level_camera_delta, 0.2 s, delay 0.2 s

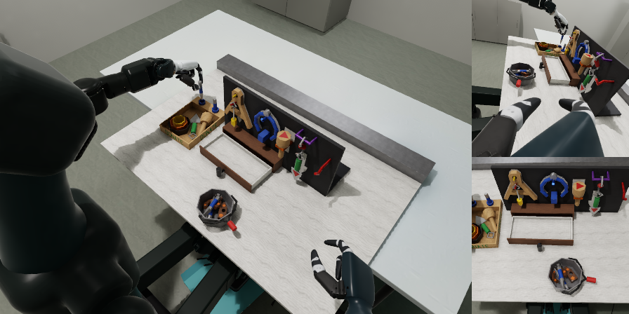R 186 685 306, -46 33 83, 80 -26 54, 24, tips -6 70 200, 0 112 197, -12 80 139, -35 88 135, -57 99 133. L -132 788 998, 50 86 -11, 21 0 98, 13, tips -15 91 187, -7 157 172, 5 111 123, 28 117 119, 51 127 115. Camera 942, 0 77 63, 100 0 0

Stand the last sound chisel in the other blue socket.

R500500500500500500506t500500500i500499500r500500500 L499510500501501500487t500500500
